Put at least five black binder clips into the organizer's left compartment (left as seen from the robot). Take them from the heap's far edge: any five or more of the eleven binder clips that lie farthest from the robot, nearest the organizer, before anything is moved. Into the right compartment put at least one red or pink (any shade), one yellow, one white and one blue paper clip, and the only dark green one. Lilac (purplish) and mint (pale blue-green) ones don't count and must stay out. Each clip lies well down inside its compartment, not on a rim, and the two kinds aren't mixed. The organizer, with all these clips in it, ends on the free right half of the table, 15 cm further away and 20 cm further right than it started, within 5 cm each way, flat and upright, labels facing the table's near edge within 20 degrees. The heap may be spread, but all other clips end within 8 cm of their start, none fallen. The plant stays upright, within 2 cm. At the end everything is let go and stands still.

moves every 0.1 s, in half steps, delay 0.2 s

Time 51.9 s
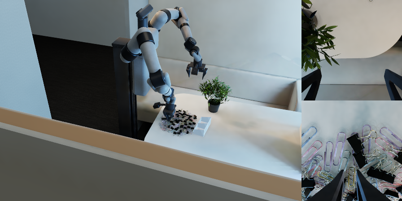C535 R532813644499600499532502595017e511698586 L579761695499600503405498531089e548673762

hold
R504498501
hold
hold
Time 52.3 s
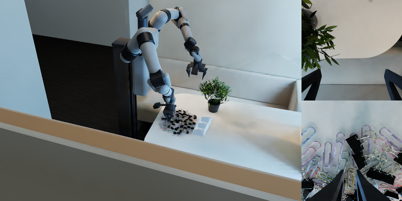C535 R533814644500600499532501595017e511699586 L579761695499600503405498531089e548673762

hold
R502502499
R502504499
R502506499
R499506503
R498504501
R498504501
R498504501
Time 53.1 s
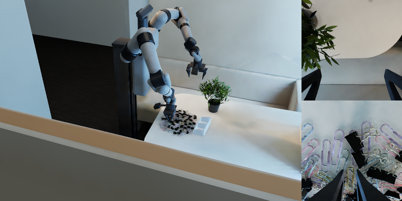C535 R534814644500600499532501595017e511699586 L579761695499600503405498531089e548673762

R496504501
R496504499
R496504499
R496504499
R496504499
R496504499
R496504499
R496504499
R496502499
R496502499
R496502499
R496500499
R496500499500500500491
R496500499500500500491
R495500498500500500495
R495500498
